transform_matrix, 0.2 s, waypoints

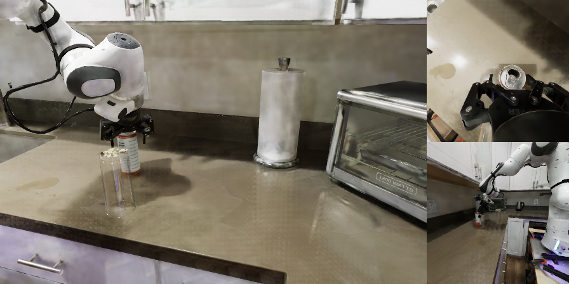R 639 34 94, 31 35 -88, 75 -66 0, 88. Camera -1 -548 426, 84 39 -37, 42 -91 0
matrix: 0.586 0.747 0.313 0.639 0.660 -0.665 0.350 0.034 0.470 0.001 -0.883 0.094; gripper: 0.088

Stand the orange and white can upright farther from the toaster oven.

matrix: 0.588 0.746 0.312 0.637 0.659 -0.666 0.349 0.034 0.469 0.000 -0.883 0.094; gripper: 0.087
